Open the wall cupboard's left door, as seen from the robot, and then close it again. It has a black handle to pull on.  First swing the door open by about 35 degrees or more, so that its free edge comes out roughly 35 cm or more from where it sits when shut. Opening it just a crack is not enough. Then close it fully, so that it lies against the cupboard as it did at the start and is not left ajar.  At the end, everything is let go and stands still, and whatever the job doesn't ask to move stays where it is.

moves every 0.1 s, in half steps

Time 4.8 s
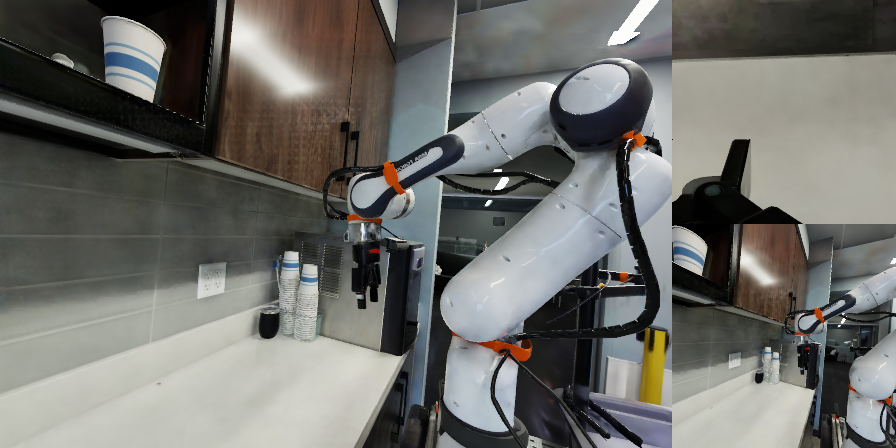C500 R527556435514599492455499411089e600454359

R501488506502500504461
R503476512503500506461
R507442531508500517464
R511410549513498528474
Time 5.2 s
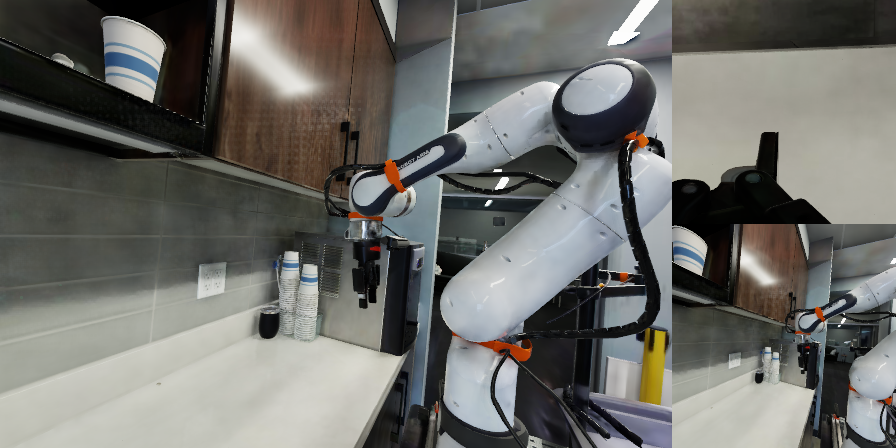C500 R527554437510599494455499411062e601456358

R519372568518498538484
R524350577522498544494
R528336577523498549500
R530334576523496549500
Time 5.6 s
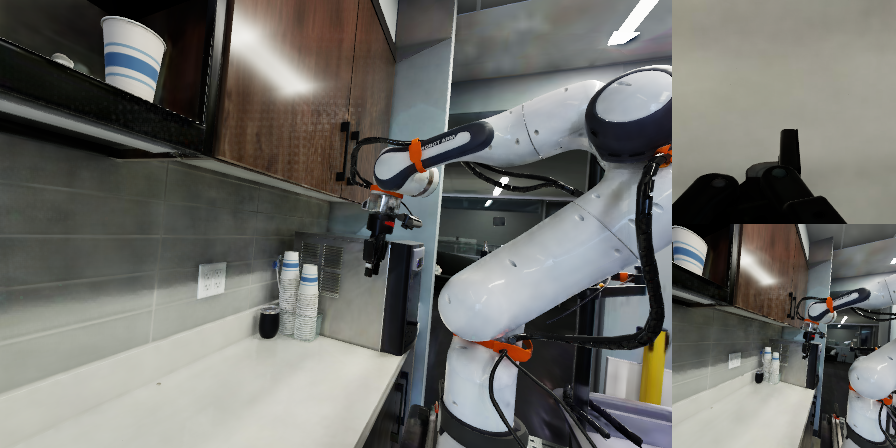C500 R529533450489599505455500411050e610462352

R529336573523496549500
R523338571521496548500
R519338572521496548500
R514338576521494548500
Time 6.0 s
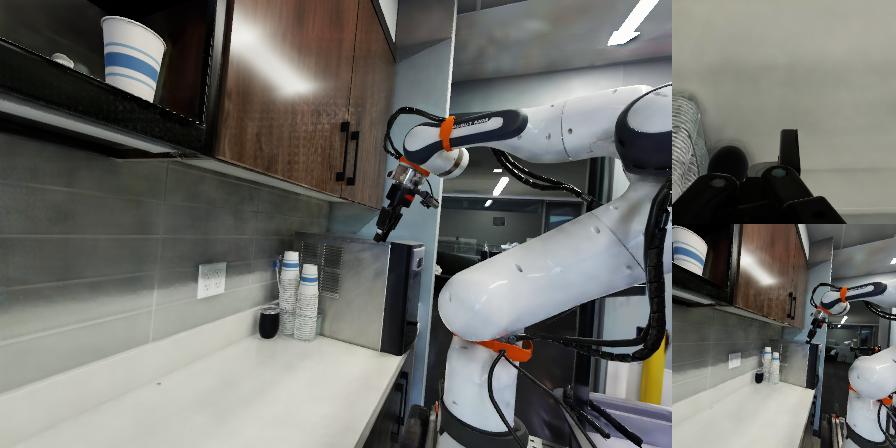C500 R534509462466593517455500411051e617468349

R512338580521494550500
R508338579521494550500
R508338581521494550500
R508336579521492548500
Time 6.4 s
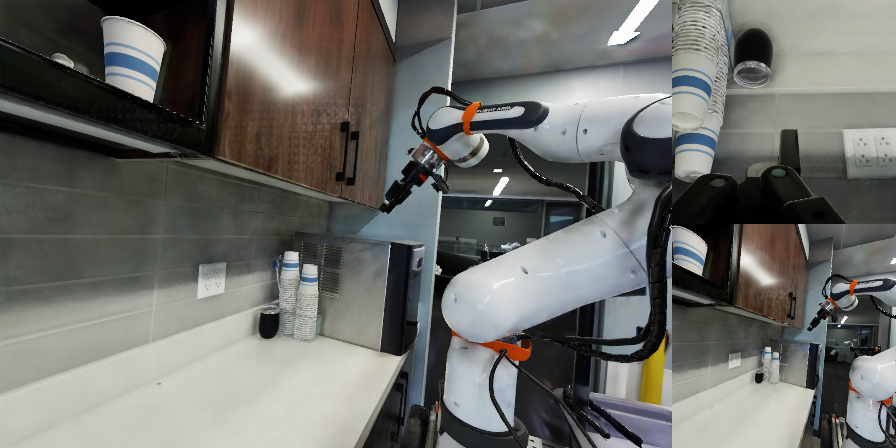C500 R537486474445579527456500410051e622470352

R510336581521492548500
R512334582521492548500
R510342579521492546500
R510348575522494544500
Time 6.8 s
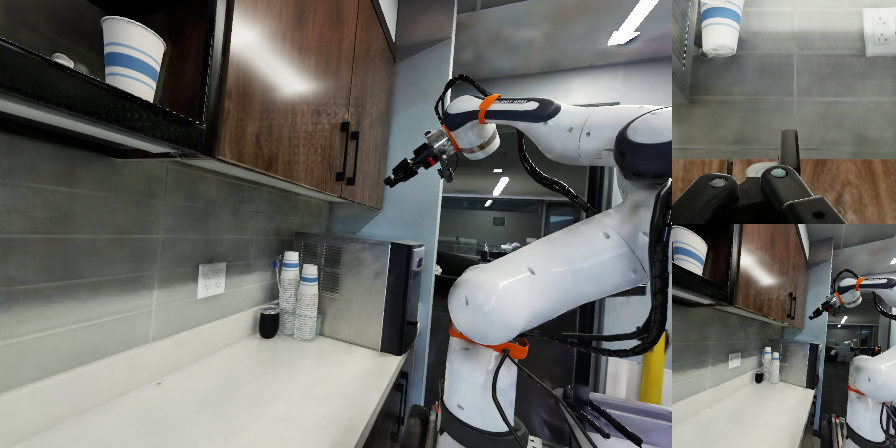C500 R539463486428560535457500410051e626472360

R508370563518494538500
R507390553515494532500
R504418537512494523500
R501440526508494517500
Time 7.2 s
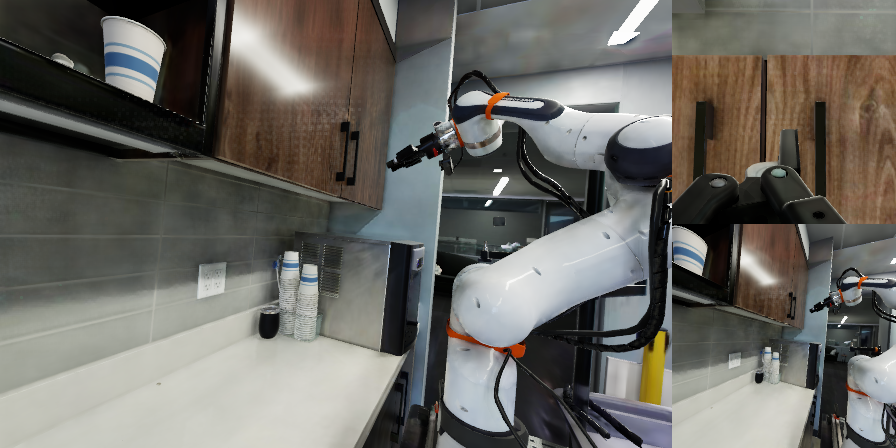C500 R541449494420546538457500410051e629473367

R498462516507494511500
R497474510505496507500
R495482506504496504500
R496486504502496504500
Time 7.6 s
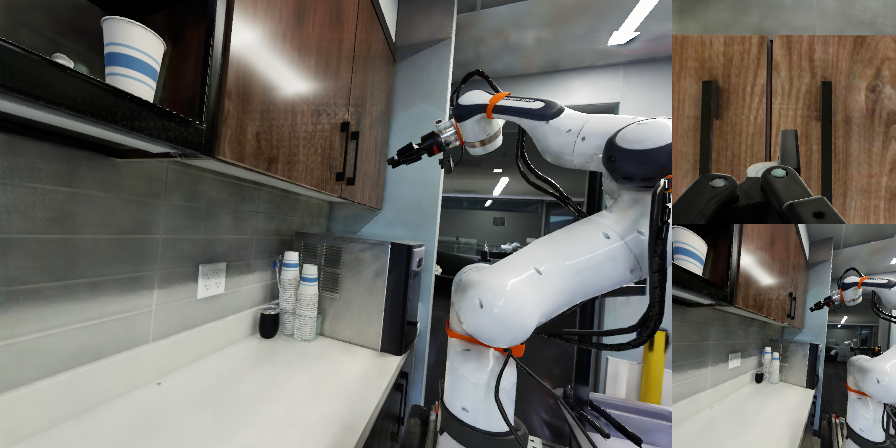C500 R541446495419544538457500409051e629473369

R496486504502496504500
R496486504502496504500
R496488504502496504500
R496488504502496504500
R498490504
R498492504
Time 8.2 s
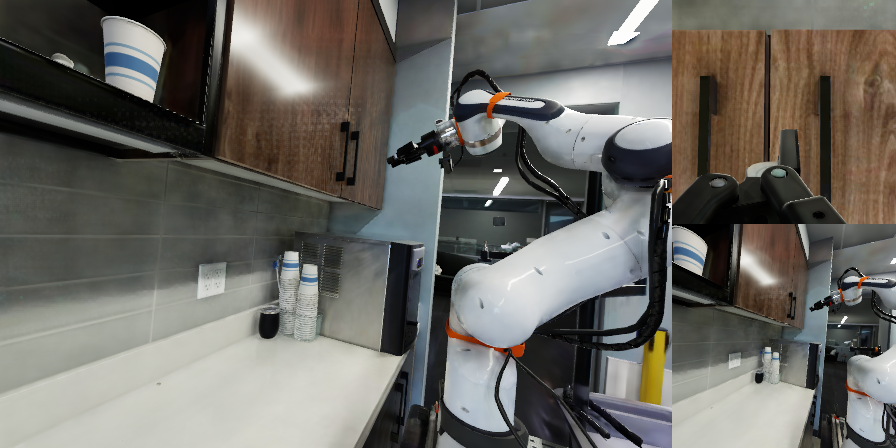C500 R541446495418543538458499409051e629473369

R498492504
R498492504
R498494504
R498494504
R498494504
R498494504
R498494504
R498494502
R500496502
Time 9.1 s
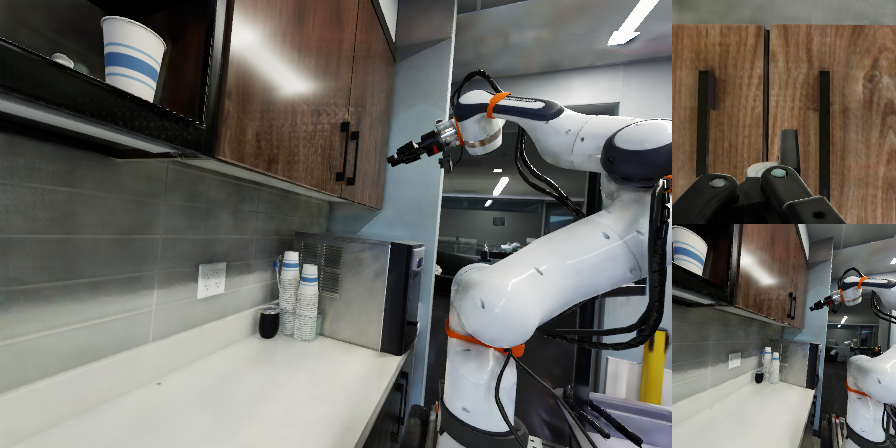C500 R541445495417543537459499409051e629473370

hold
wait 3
R485504505
R471508511
R427516527
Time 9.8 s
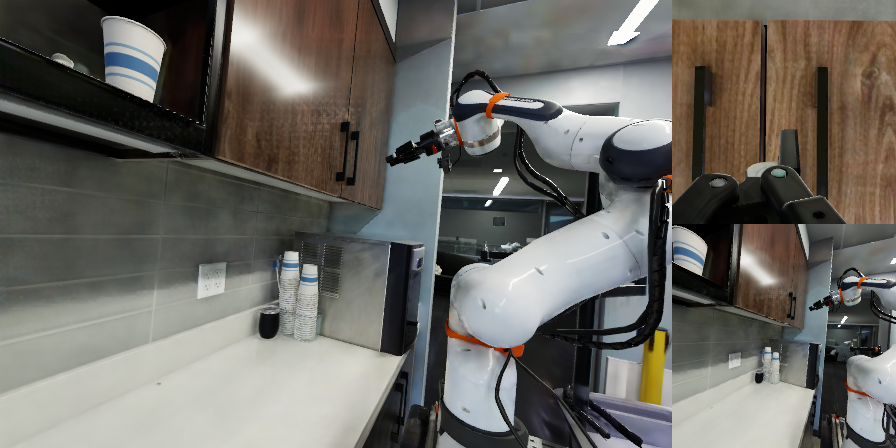C500 R539445496417542536460500408051e629472371

R389526543
R362532554
R351534561
R365528558
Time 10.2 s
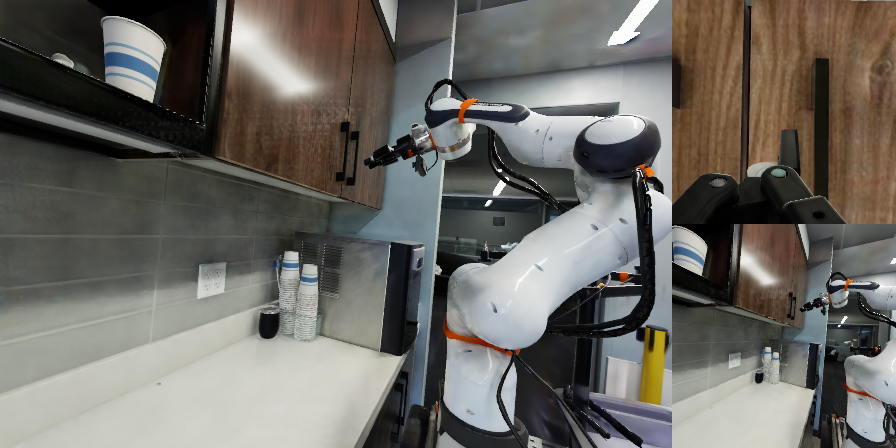C500 R519448502416541535461500408051e623468380

R384520556
R412510549
R433500543
R456496534
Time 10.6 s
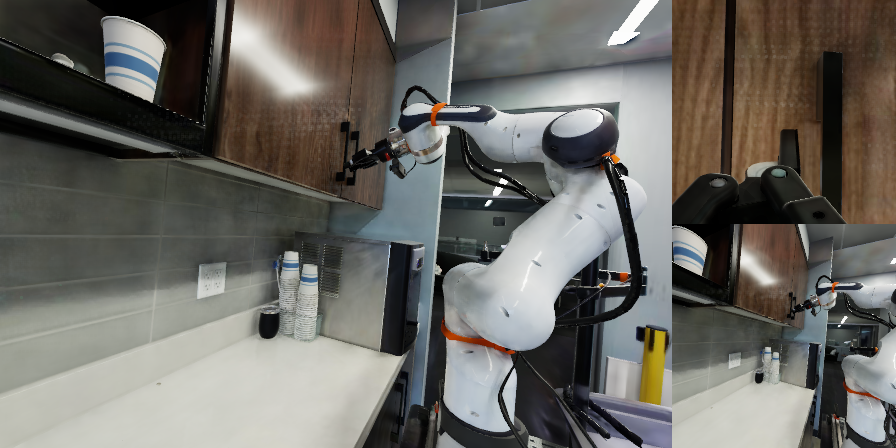C500 R504450508416542536461501408051e615462387

R471496527
R486498519
R495498514
R499498510
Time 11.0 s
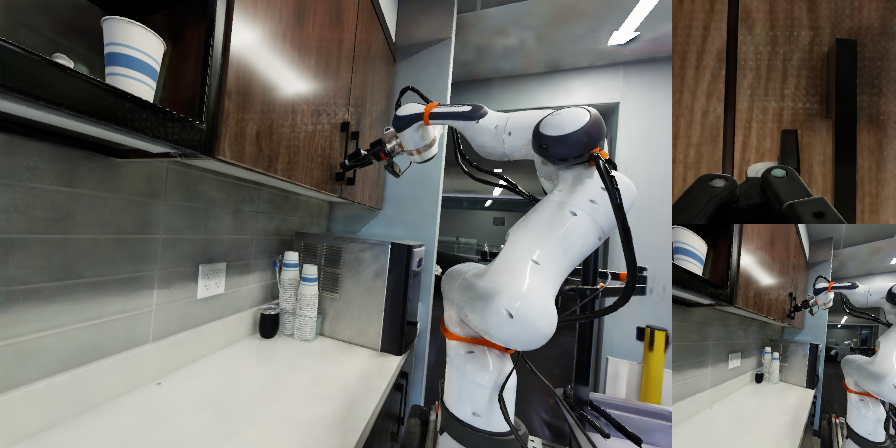C500 R501450510417542536460501408051e612461389

R501500506
R499500506
R499502506
R500502504
R500502504
R500502504
R500500504
R500500504
R500500504
R500502504
R500502504
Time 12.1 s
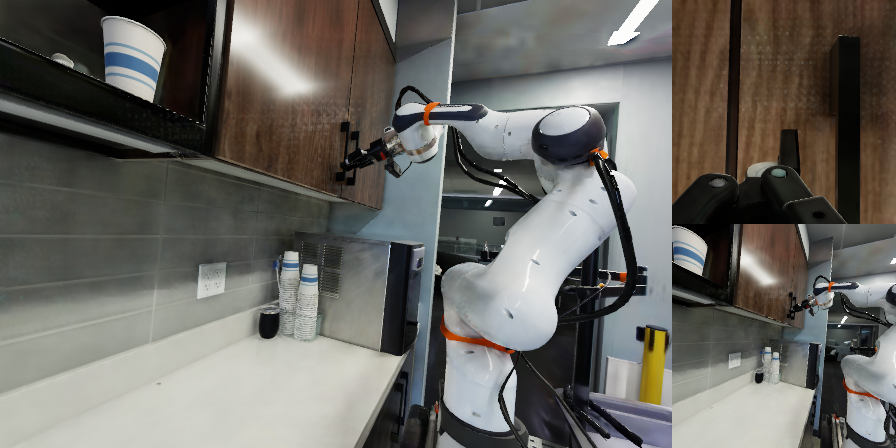C500 R501450510417542536460500408051e612461389

R500502504
R500500504
hold
hold
